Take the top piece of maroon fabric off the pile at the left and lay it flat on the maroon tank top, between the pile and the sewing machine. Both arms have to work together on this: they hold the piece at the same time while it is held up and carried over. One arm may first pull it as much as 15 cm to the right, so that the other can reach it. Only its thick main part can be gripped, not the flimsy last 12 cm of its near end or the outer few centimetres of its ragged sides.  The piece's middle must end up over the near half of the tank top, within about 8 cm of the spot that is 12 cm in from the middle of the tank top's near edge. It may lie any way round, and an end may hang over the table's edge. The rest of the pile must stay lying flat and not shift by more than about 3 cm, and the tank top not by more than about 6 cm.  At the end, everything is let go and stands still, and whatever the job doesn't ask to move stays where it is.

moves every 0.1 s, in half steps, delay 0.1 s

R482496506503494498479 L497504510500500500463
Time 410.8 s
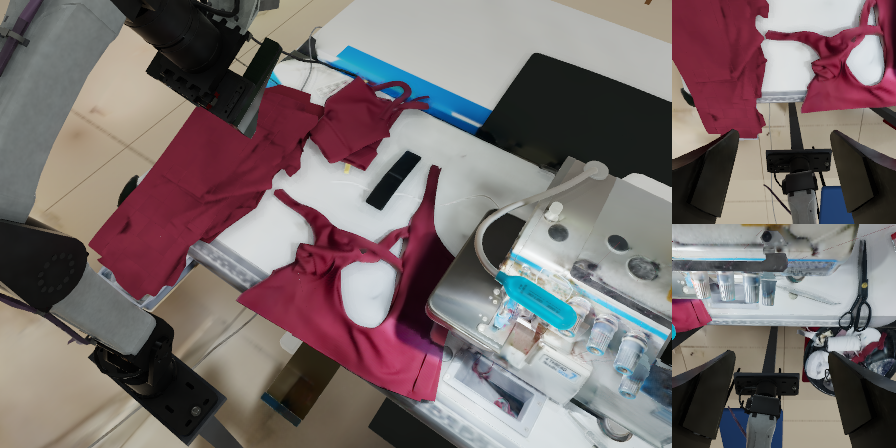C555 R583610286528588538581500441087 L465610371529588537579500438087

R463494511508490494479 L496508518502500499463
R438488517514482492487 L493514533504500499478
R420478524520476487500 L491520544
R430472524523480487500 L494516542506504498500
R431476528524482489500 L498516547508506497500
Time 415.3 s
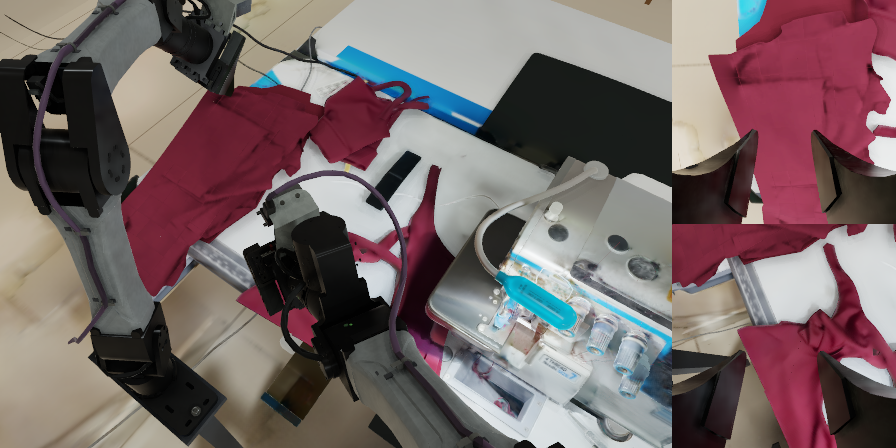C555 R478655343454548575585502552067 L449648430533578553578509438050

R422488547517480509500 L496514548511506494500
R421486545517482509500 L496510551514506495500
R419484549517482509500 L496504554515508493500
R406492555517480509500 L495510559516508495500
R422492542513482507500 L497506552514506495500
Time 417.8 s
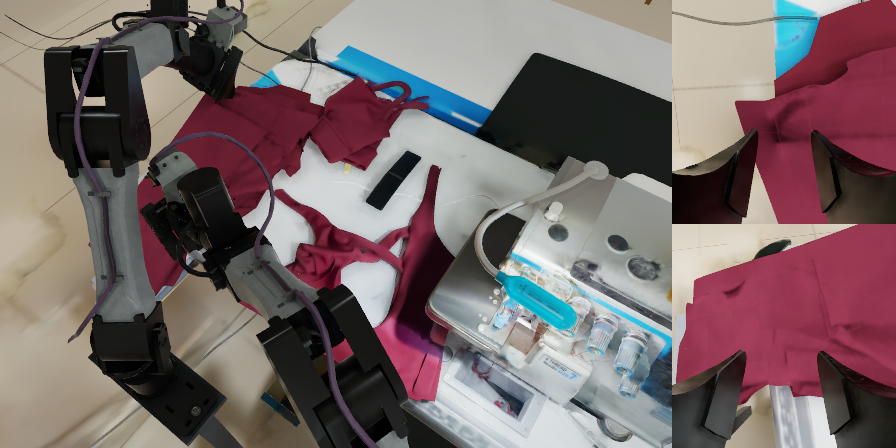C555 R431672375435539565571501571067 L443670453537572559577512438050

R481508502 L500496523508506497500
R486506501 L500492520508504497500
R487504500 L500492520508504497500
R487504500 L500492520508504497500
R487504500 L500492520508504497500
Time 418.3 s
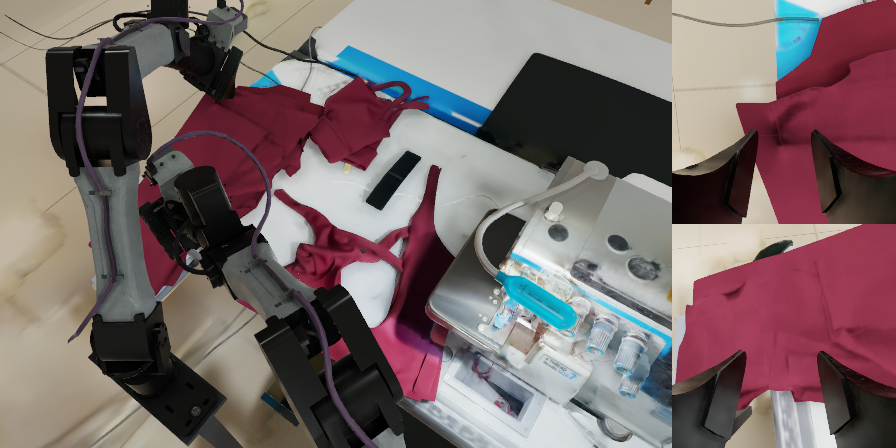C555 R430672375435540565571501571067 L443671454537571560577512437050

R490504500 L501492517506504498500
R493502500 L500494510503504498500
L501498504
hold
hold
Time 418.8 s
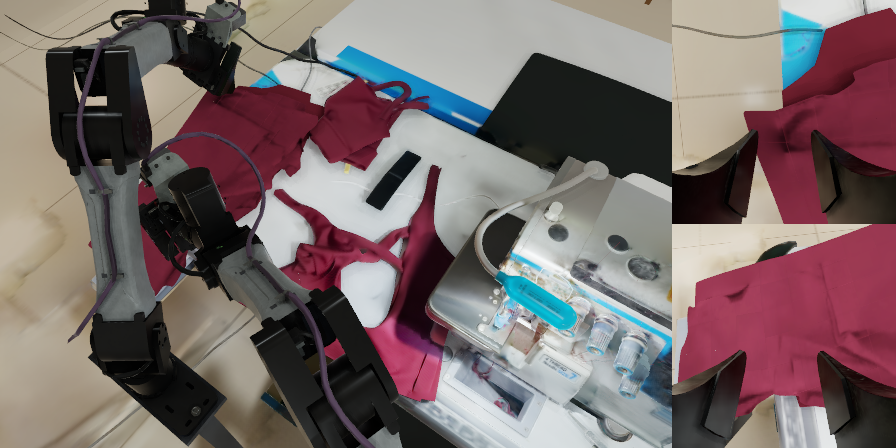C555 R429673375435540565571500571067 L443669456539569561576513436050

hold
hold
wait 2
R491502492494488495500 L501500502508504494500
R483502485488474491500 L502498503515510486500
R485502484490476490500 L502502499513510487500
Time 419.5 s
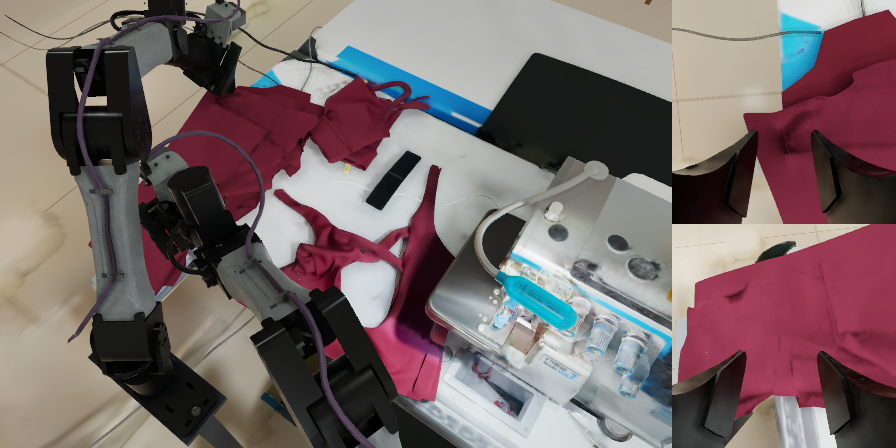C555 R428672375434541563570501572067 L443670457542566562575513435050

R493508480491480492500 L501500494508506491500
R503518480492486493500 L508490497508504497500
R503518485495488496500 L509488496506504498500
R503524490498490497500 L508508491
R502530493499492498500 L507522490
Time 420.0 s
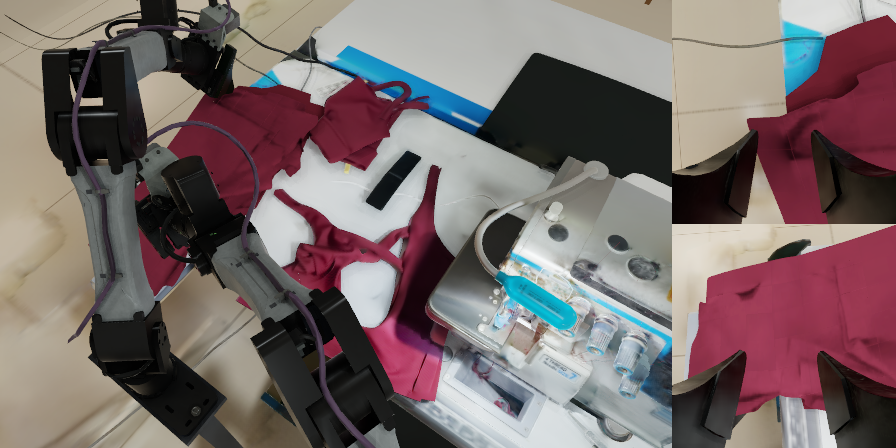C555 R426672374432545558565502576067 L443671458545563563574513434050

R502538493499494498500 L506526491
R501532494 L505514496
R502528496 L506516498
R502526496 L505522496
R503526498 L505528494
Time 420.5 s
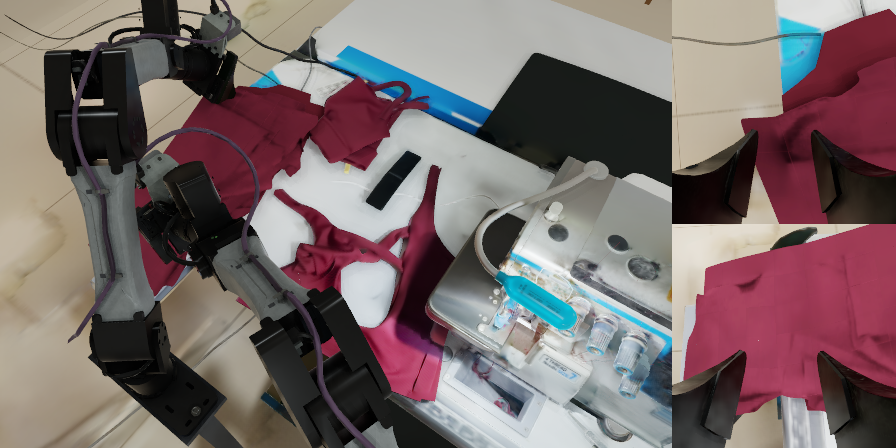C555 R426676373432547556565502576067 L443673457546562564574513434050

R502528499503494500500 L504534492
R502522499504494502500 L504532492
R499520498504494502500 L506536491
R499520498504496502500 L506538491
R500518497 L504536489
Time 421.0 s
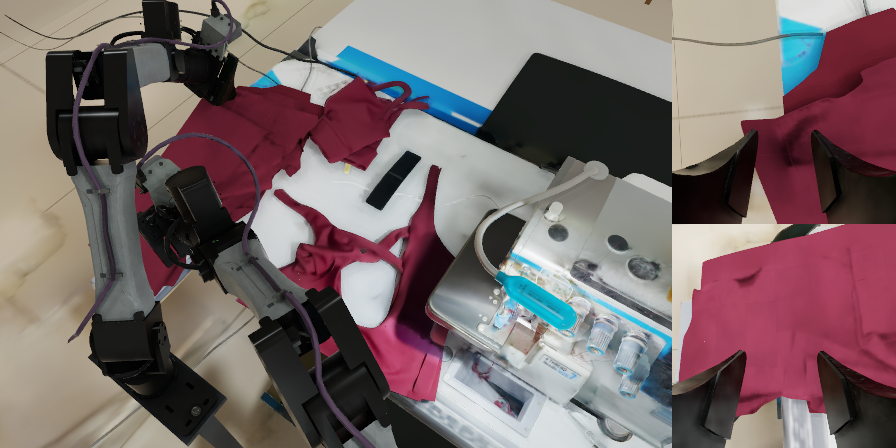C555 R426678373431547556564502577067 L443675458546561565574514434050

R503518498 L504532489
R503520498 L504526489
R503518498 L504524489
R503518498501496502460 L504524489494500499460
R504518495500496500460 L504524489493500500460
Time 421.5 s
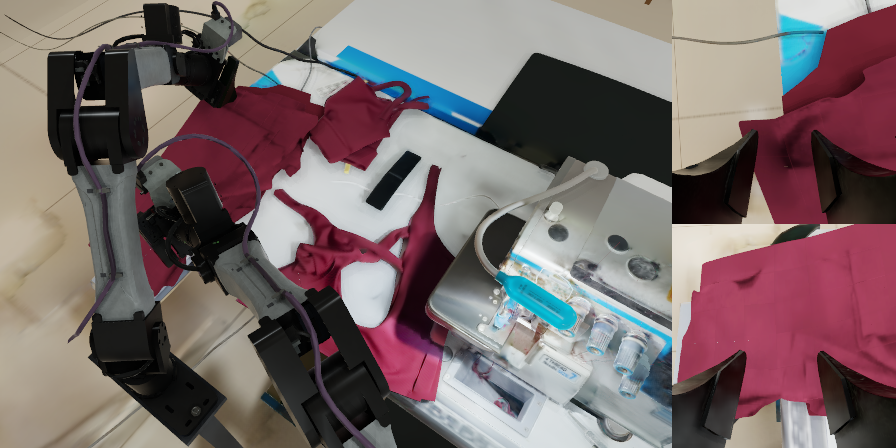C555 R426678373431545557564501577051 L444676457547560564573514433036

R502518493497496500460 L501522492494498502464
R502516493496498498472 L498520494495496504488
R504516492496498498479 L494516495495496504491
R501516489493500498492 L492514496495496504491
R501516489493500498492 L494514495494496502491
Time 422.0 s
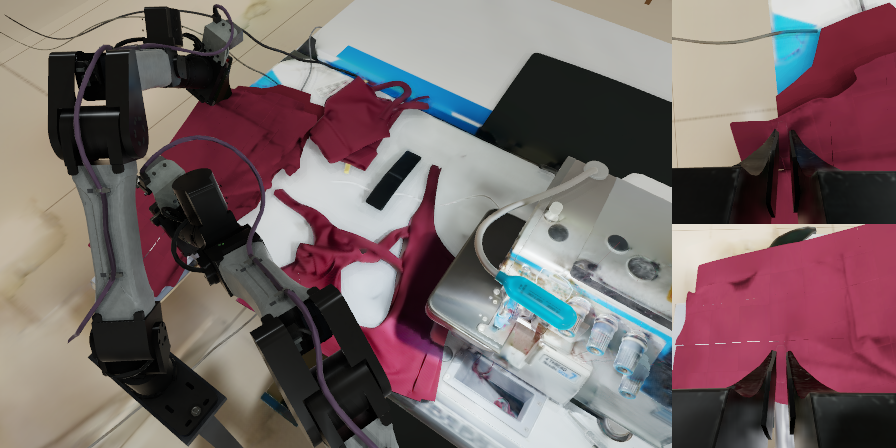C555 R427679374430543557563500578009 L444677457548560564573513433009

R501514489493500498492 L495512496
R501514489493500498492 L495512496
R500514490493500498492 L495512496
R500514490493500498492 L496512495
R501512492493500498492 L496510495
R500512490493500498492 L496510495
R501510492493500498492 L495510496
R500508493 L496510495
R500508493 L496508495
R500508493 L498508497
R507500487496496498492 L496496491496496501491
R514494479496494498492 L493484485496492501491
R528478464496486498492 L489458476496486501491
R542460450493480498492 L483432465497480502491
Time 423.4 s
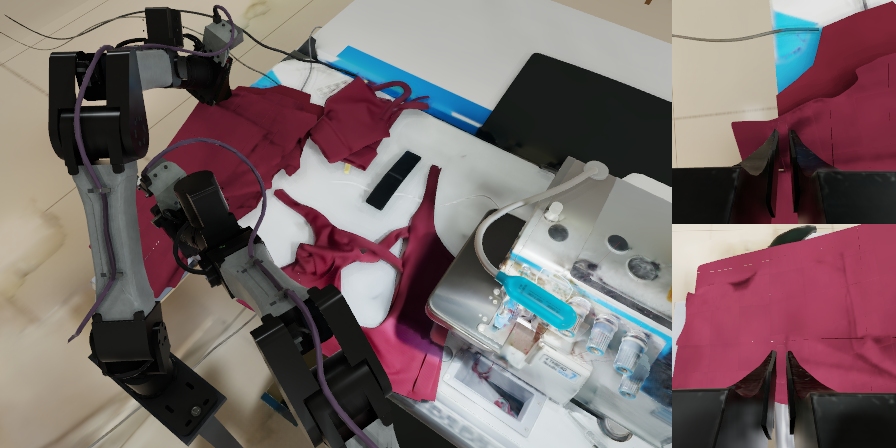C555 R428679373429543556562500578009 L444678456546561564575512435009

R555434440494472499492 L476392455500472503491
R561404441498468501492 L472354456504468505491
R543404464504474502492 L476362475510476503492
R542370473512476506492 L483330485521478501491
R527380492516482508492 L491352502526486501492
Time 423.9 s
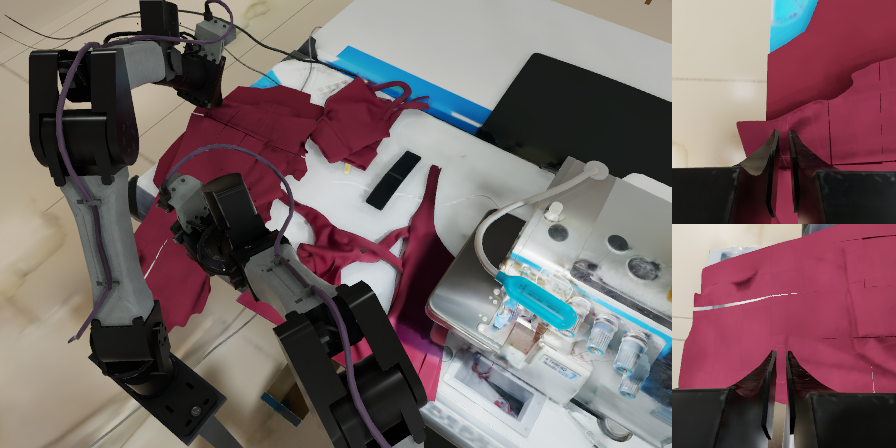C555 R437677360424551539550508587009 L440671445534571562584507446009

R541356484519480508492 L496330491527484499491
R528366501523486510492 L499338508533490500492
R522382509523490510492 L504350515534494499492
R535372493523490510492 L521338501536494498492
R531386494523492510492 L521356504535496496492
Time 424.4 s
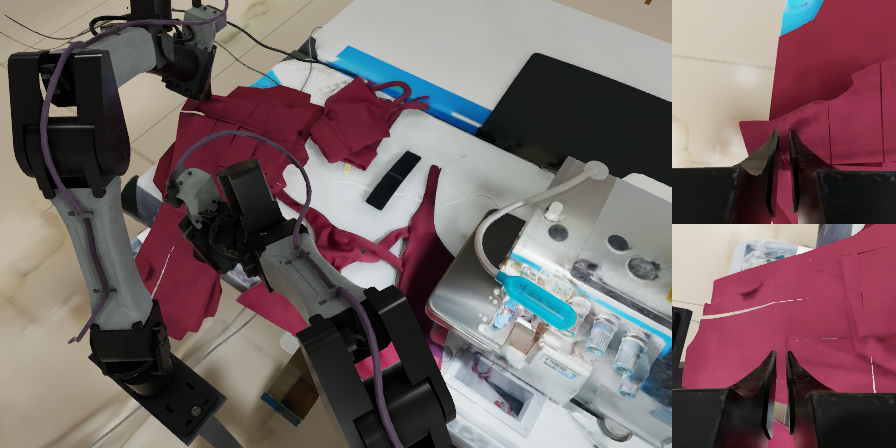C555 R442670355421552532543510590009 L438663440527574562588508454009

R553360480523488510492 L532332483535494496492
R538366496526492511492 L524338502539496495492
R525382503526492511492 L514354509536498495492
R528396491524496509492 L529374498535500493492
R542406470522496506492 L544386479532500493492
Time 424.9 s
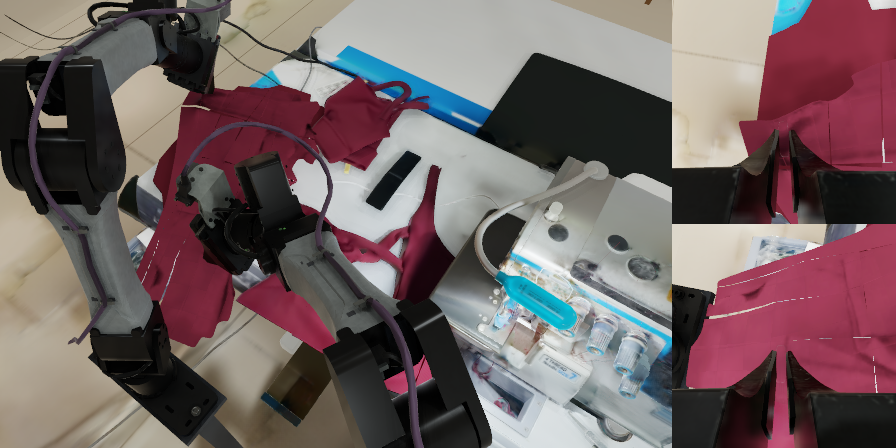C555 R448662350419552529539511591009 L442655435525574563590508456009

R558398458524498505492 L559380462532500493492
R561386461526498505492 L567368466538502491492
R561386461528500507492 L566368467539500488492
R561396461526498505492 L562382465537498486492
R563410457525498503492 L563396464535498486492
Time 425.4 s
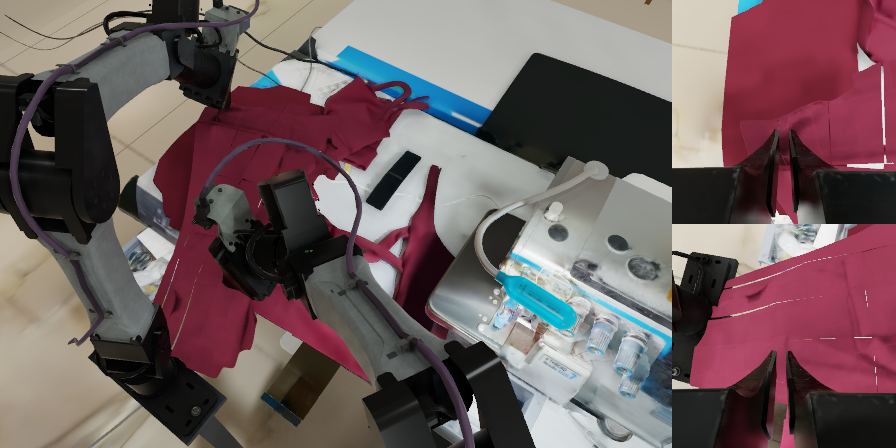C555 R458658337421555527540512591009 L452653422525575561589507455009

R564416459525500503492 L564404466533498484492
R563422457524500502492 L566404467535498483492
R563424457524500502492 L565408470537496482492
R564428459524498502492 L568410470537496479492
R564436459524498502492 L569414472537496479492
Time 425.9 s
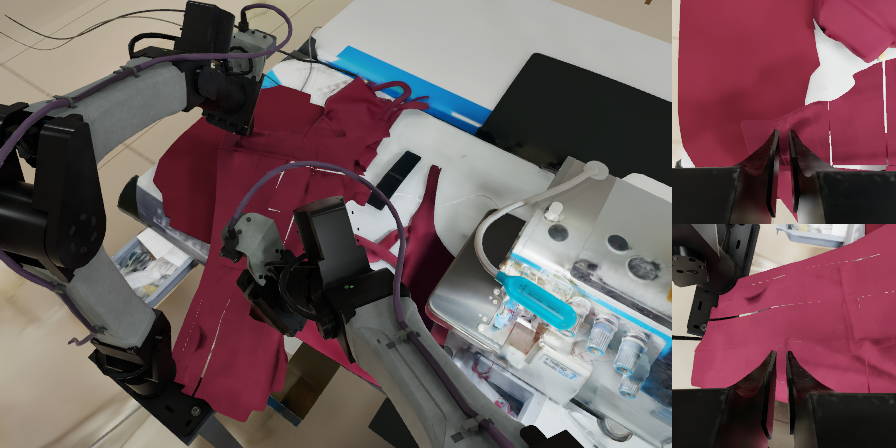C555 R471654322423558526541513590009 L464654406526576559589505455009

R564444459526498501492 L571420474536496478492
R563452457526498501492 L571426474536496478492
R561456458526498501492 L569430475535494476492
R560466464526498501492 L567438479535494476492
R560474467526498501492 L567444482533492474492
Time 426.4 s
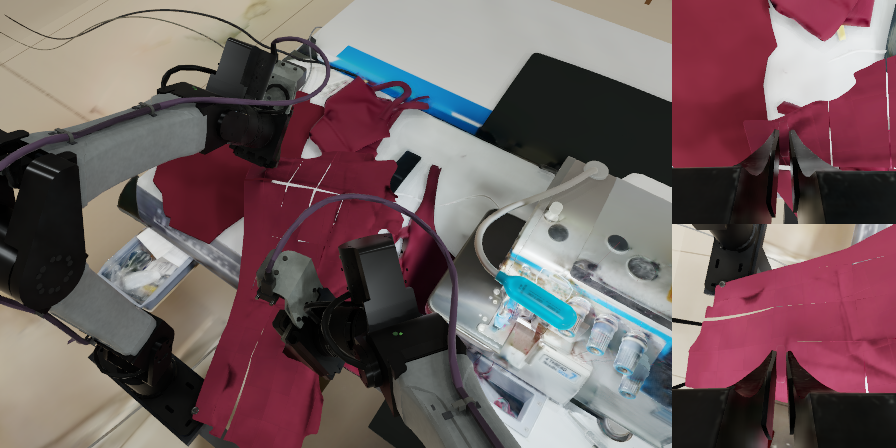C555 R483655309425560526541512590009 L476658392527576559589504454009

R560482467526498501492 L566450485533492474492
R557494472524498502492 L565460493532492473492
R553504480526498501492 L563466500534492472492
R549512485526498501492 L563472507534492472492
R539522495526498501492 L555484516532492473492
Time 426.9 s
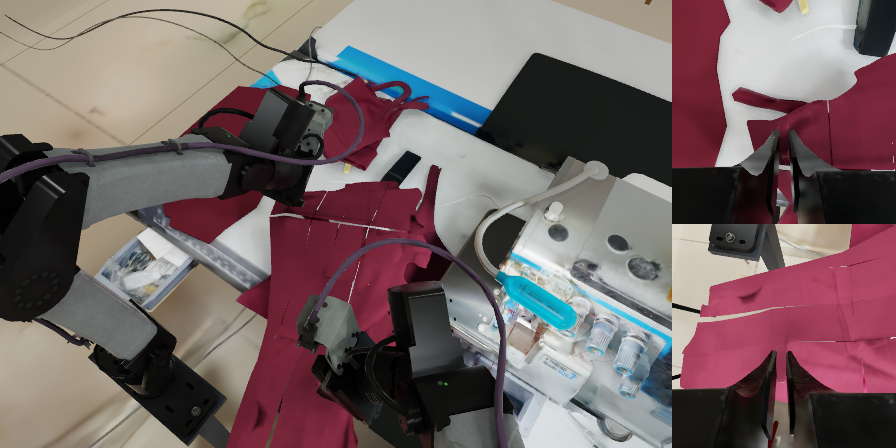C555 R494663298425561525542513590009 L485668381528575559588504453009

R532528506527498502492 L549496528531490474492
R523530517530498502492 L540504535530490477492
R519512528530500502492 L533482543531490478492
R516510533527500499492 L531470550533492477492
R512510536526502501492 L529466554533492477492
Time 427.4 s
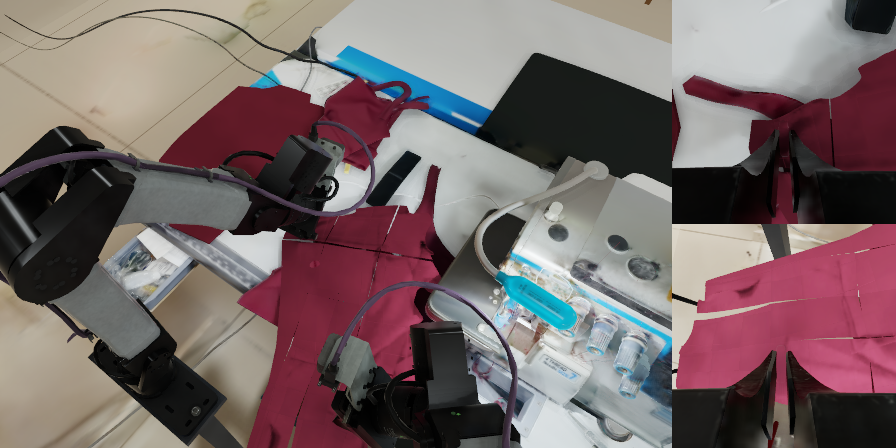C555 R497673294424560525540512591009 L489679377530574560589502454009

R512516531523502500492 L524476547530492480492
R513514527520504500492 L520478540527492482492
R512506526517504499492 L515478536525494486492
R511502521516504501492 L511480534520494490492
R510504520514502499492 L506484531517494492492
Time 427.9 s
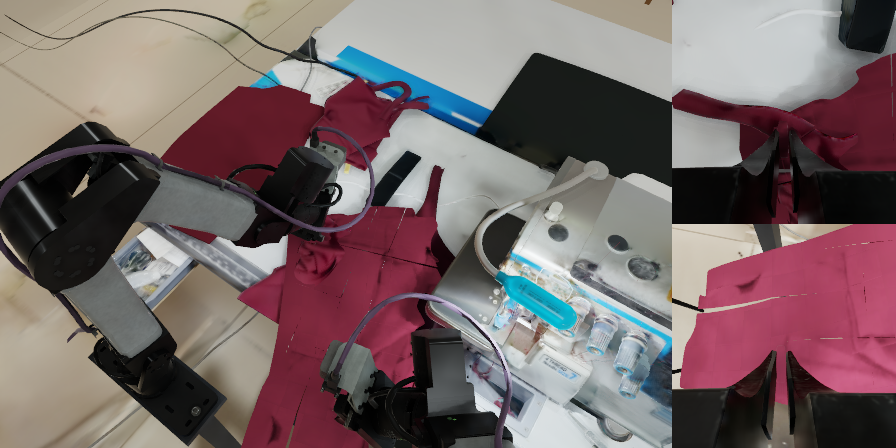C555 R498678295424559528540508591009 L492682380533569565589500455009

R509504516512502499492 L502488526515494493492
R510506513510502500492 L498492524514496495492
R510508510509502498492 L497496520512496496492
R510504507509502498492 L495496516510496497492
R509500506507502500492 L491496514509496498492
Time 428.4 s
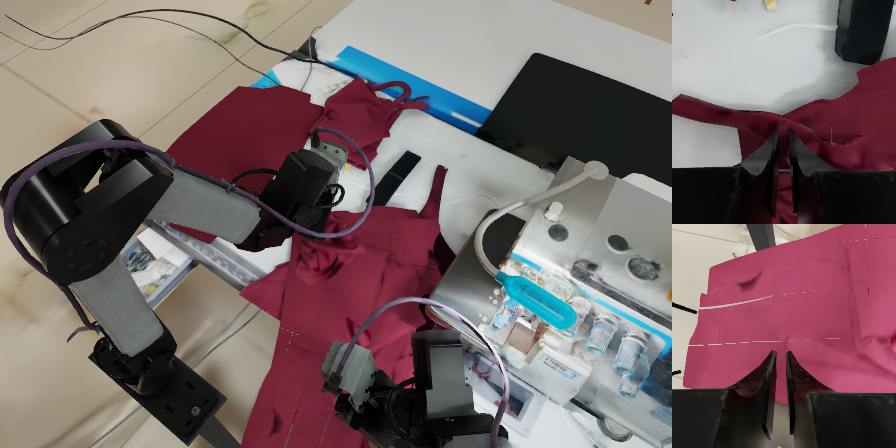C555 R498681297424558530540505592009 L494683381535565567589499455009

R510498503506502498492 L490496513507496500492
R508496501 L489496511506496501492
R508496501 L489496511506496501492
R508496501 L489496511506496501492
R508496501 L489496511506496501492
R508496501 L489496511504496502492
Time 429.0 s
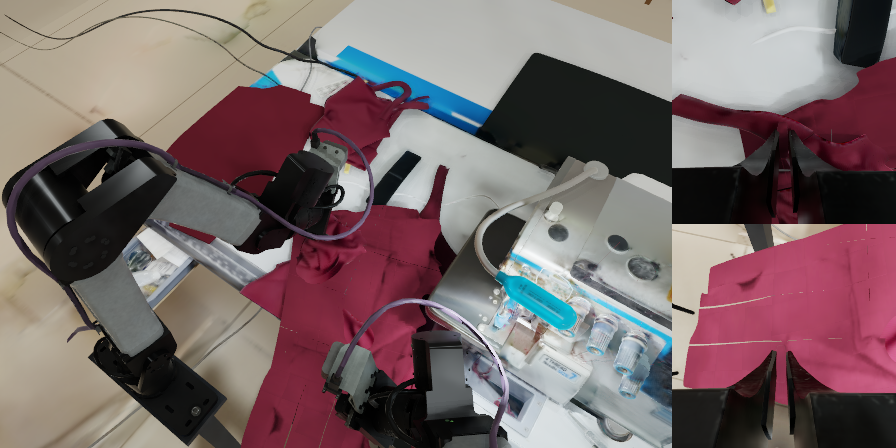C555 R498681297424557531540504592009 L494683382536564568589498455009

R508496501 L487496510504496502492
R508494501 L489488511504496502492
R508492501 L487480510504496502492
R508492501504502499527 L487476510504496502527
R508490501504502499527 L487470510504496502527
R508488501504502499521 L487472510504496502522
R507474525514502499500 L497472502
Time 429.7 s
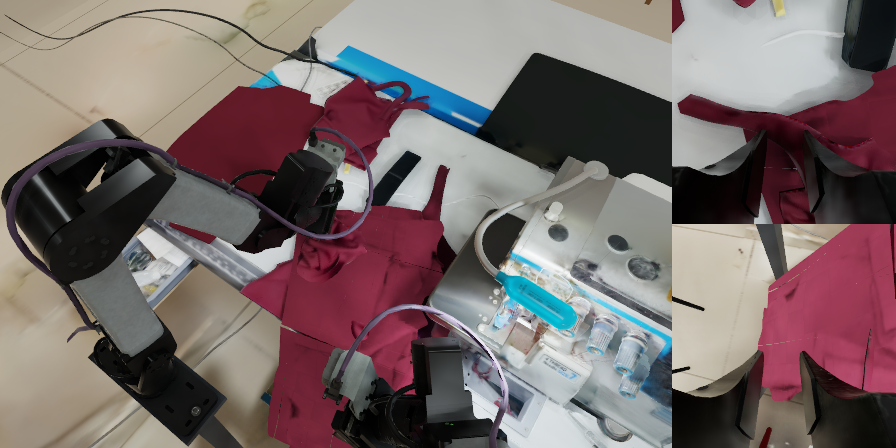C555 R498684292424560525540513591034 L493682383533563570591500458035

R506456538522500499500 L500458503
R506444544526500498500 L500446503500502500500
R508416547529500495500 L495418504498502501500
R511386554532500493500 L494394505497502500500
R522364551534500489500 L487366513497502500500
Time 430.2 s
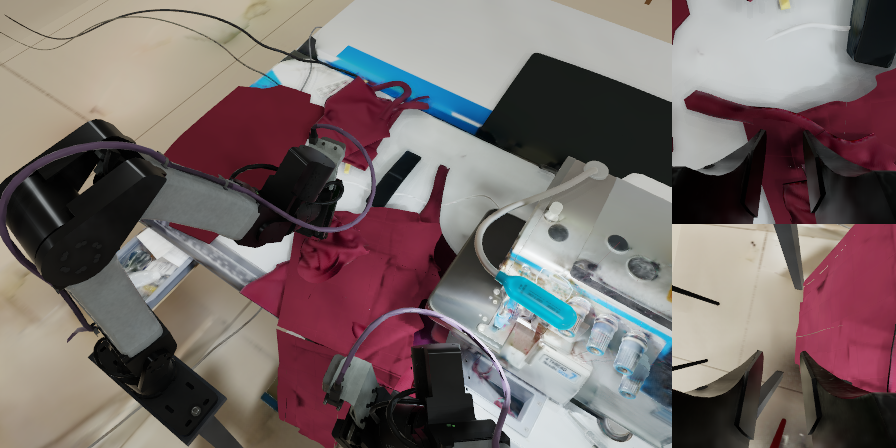C555 R498679290425561523540516590034 L490680382528569567591503458035

R532364536529500482500 L482348519498504497500
R549376511524500479500 L463352521495506496500
R564388494520500477500 L448366515490508497500
R567406489519500478500 L446390506489510499500
R563420487520498480500 L456404501492512496500
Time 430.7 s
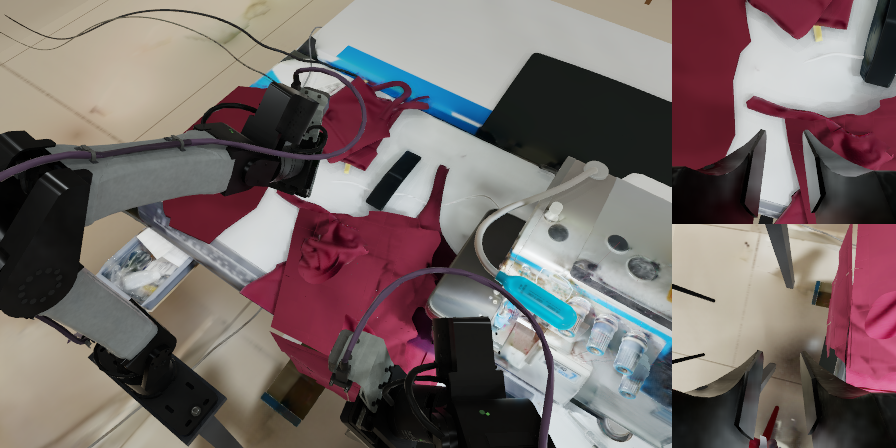C555 R503661290428565525542511590034 L482661388522572566593506463035

R545442496522496483500 L481426492497516492500
R532456508526496485500 L499436488501514489500
R521462521529496488500 L514438492506514485500
R520462533531496488500 L519434498511512484500
R520460540534498489500 L521430504514510482500
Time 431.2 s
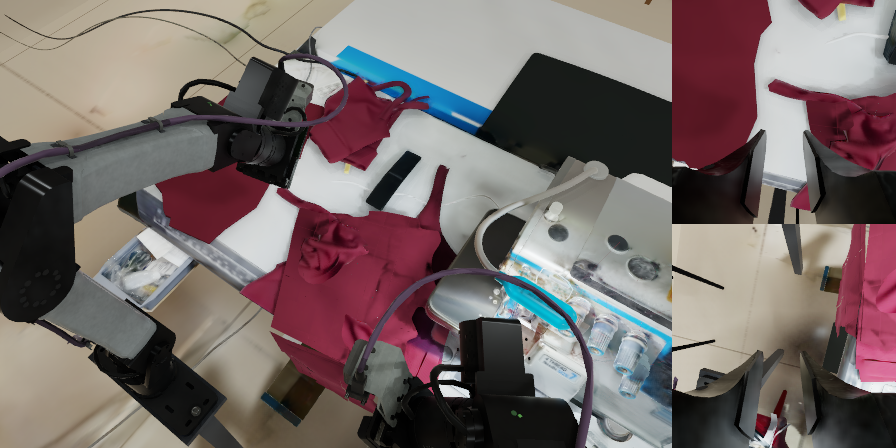C555 R507658283430569520541515590034 L475660387519579559592507461035

R520460543534498489500 L522428506514510482500
R518464539531500491500 L520434507514508482500
R512478529522500493500 L514454505510504487500
R506492518512500496500 L506480501505502494500
R503496513506500498500
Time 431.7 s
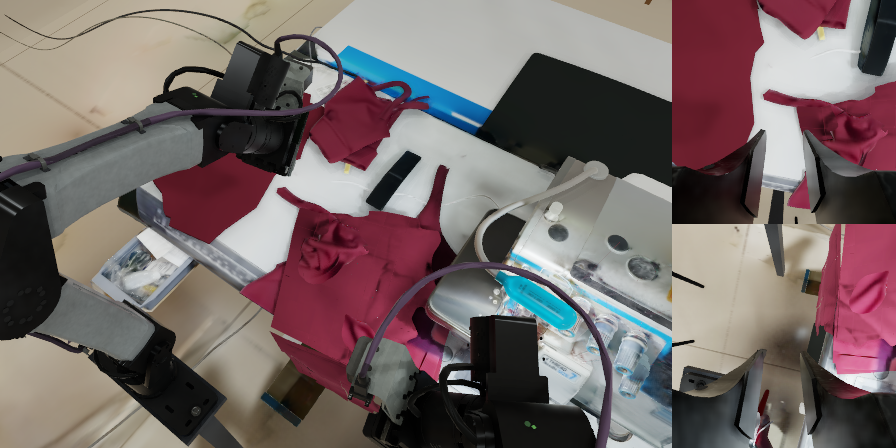C555 R510653287433569528541503591034 L478650388527573562590502457035

R500496513
R500496510
R498498507
hold
hold
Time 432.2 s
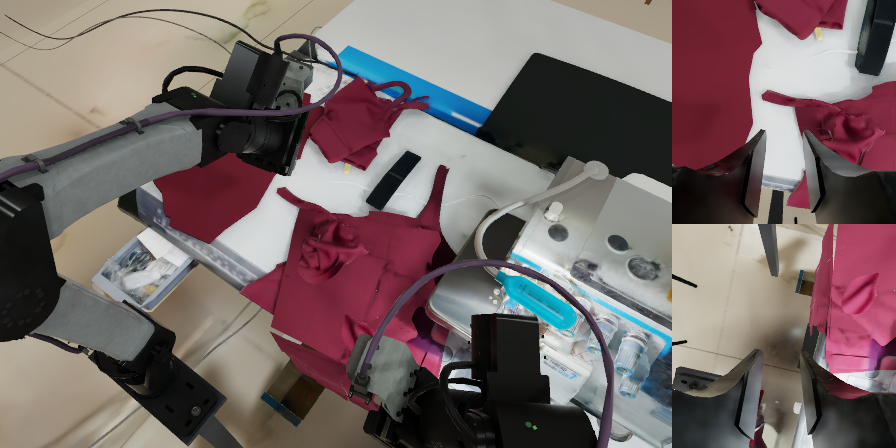C555 R510653288433569530541500591034 L478650388528573562590502457035

hold
hold
hold
hold
hold
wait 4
